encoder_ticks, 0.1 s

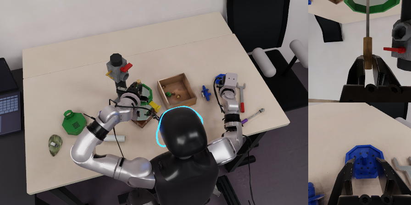R joints -29 -35 -18 18 35 35 -10, 380 -378 54, 84 -40 -38, -44 -90 -2, 30. L joints -93 77 -48 -25 52 -41 -41, 324 52 271, 79 -48 -38, 51 86 -1, 13. Camera -237 159 1067, 50 -15 -85, -29 -96 0
1719,1647,1845,2255,2445,2452,1934,30,990,2930,1501,1763,2643,1579,1577,13

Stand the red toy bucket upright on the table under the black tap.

1747,1613,1867,2182,2478,2486,2036,60,990,2930,1501,1763,2643,1579,1577,0
